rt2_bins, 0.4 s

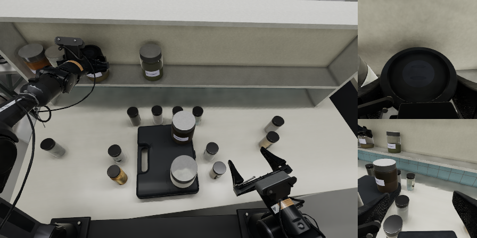R 174 -248 192, 94 28 -19, 31 -94 12, 100. L 556 259 232, 89 -5 -46, -6 -100 -1, 85. Camera 14 -21 694, 51 -5 -86, -5 -100 3

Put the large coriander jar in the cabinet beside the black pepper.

0 128 128 128 128 128 128 0 133 128 125 128 128 128 141
